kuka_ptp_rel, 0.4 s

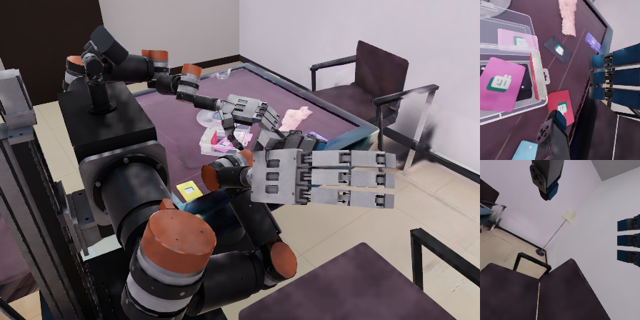R joints 154 -98 31 106 -101 -115 -113, 369 -449 351, 93 1 -36, 0 100 2, 140, tips -102 -34 150, -163 -199 128, -134 -218 126, -105 -236 123. L joints -161 -75 -21 98 -15 -36 139, 471 60 75, 18 9 -98, 94 -31 14, 67, tips -102 57 140, -114 139 143, -87 156 142, -55 164 136. Camera -92 -880 768, 40 72 -57, 88 -48 0

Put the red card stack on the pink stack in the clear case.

L: PTP_REL {A1 3.63, A2 2.31, A3 -0.08, A4 -2.68, A5 -8.42, A6 9.78, A7 8.76}
L: GRIP(69.1)
L: SET_middle({middle_x -0.5, middle_y 0.9, middle_z 0.1})
